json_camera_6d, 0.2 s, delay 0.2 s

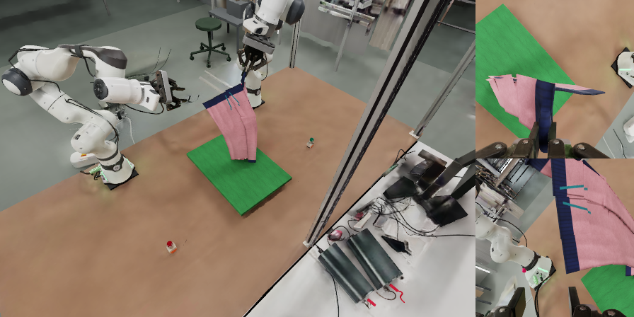R -236 -274 1120, 63 -12 76, 19 98 0, 46. L 31 -368 1116, -37 70 61, -93 -31 -21, 12. Camera 1219, 0 -65 -76
{"right": {"position": [-0.236, -0.274, 1.120], "rotation": [0.750, -0.146, -0.646, 0.192, 0.981, 0.001], "gripper": 0.046}, "left": {"position": [0.031, -0.368, 1.116], "rotation": [-0.041, 0.648, -0.760, -0.926, -0.310, -0.214], "gripper": 0.012}}

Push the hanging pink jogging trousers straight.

{"right": {"position": [-0.236, -0.274, 1.120], "rotation": [0.749, -0.147, -0.646, 0.193, 0.981, 0.002], "gripper": 0.047}, "left": {"position": [0.030, -0.368, 1.116], "rotation": [-0.043, 0.648, -0.760, -0.926, -0.311, -0.213], "gripper": 0.000}}
